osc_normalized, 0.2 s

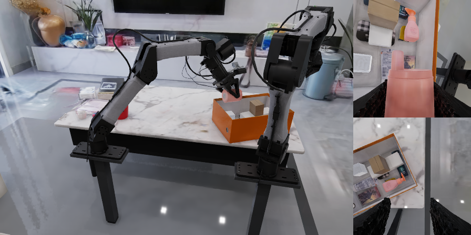R 280 -413 280, 46 -1 -89, 0 -100 1, 54. L 275 -182 174, -8 -60 -80, -79 -45 41, 53. Camera -706 -149 602, 85 18 -49, 21 -98 0

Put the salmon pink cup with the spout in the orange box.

[0.000, 0.000, 0.000, 0.000, 0.000, 0.000, -0.15, -0.035, -0.101, -0.136, -0.018, 0.018, -0.027, 0.31]
